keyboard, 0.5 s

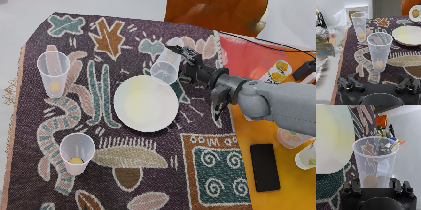R 232 773 597, -66 43 62, -21 -90 39, 65. L -16 743 140, 2 58 81, 100 2 -3, 89. Camera 865, 22 85 47, 97 -25 0

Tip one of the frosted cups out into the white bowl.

R> f1 i2 l1 x5
